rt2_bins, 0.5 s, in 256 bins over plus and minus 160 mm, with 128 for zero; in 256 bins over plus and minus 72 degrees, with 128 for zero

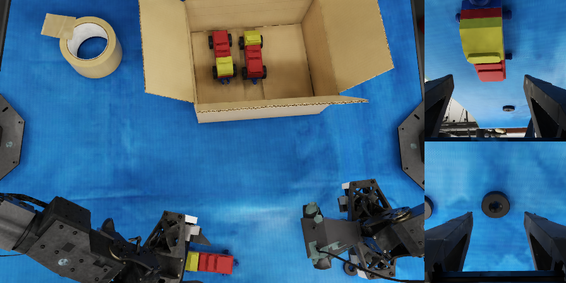R -149 -252 39, 0 -2 -100, 99 12 0, 41. L -212 22 63, -9 -53 -84, 98 -18 0, 55. Camera -135 11 681, 21 -2 -98, 1 -100 2

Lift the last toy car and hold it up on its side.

0 128 128 128 128 128 128 64 129 128 128 128 128 128 7
